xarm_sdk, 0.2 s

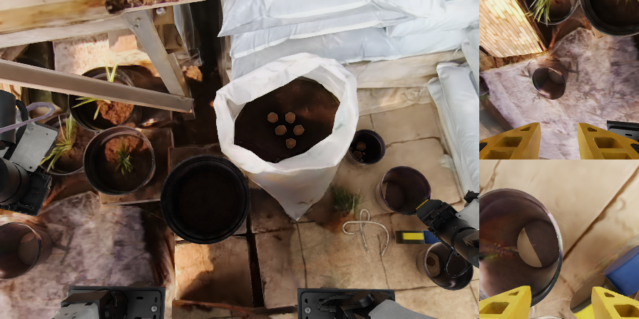R 202 -479 136, 40 -12 -91, -66 -73 -20, 42. L 230 334 390, 7 40 -92, -25 -88 -40, 25. Camera 166 -21 881, 22 1 -97, 1 -100 -1
right.set_servo_cartesian([201.7, -479.2, 136.0, -167.9, -21.9, -46.7])
right.set_gripper_position(378)
left.set_servo_cartesian([230.0, 334.0, 389.6, -156.4, 2.2, -14.6])
left.set_gripper_position(228)

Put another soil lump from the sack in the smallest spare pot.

right.set_servo_cartesian([218.5, -482.1, 189.4, -170.2, -26.9, -43.0])
right.set_gripper_position(387)
left.set_servo_cartesian([229.8, 333.8, 389.8, -156.4, 2.2, -14.6])
left.set_gripper_position(236)
